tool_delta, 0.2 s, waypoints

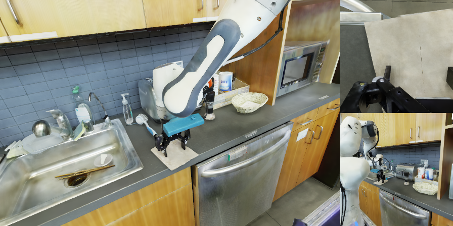R -29 434 540, 0 100 -2, -90 0 -44, 78. Camera 439, -5 43 90, 99 11 0

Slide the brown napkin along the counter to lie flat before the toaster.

R489433508500499500501
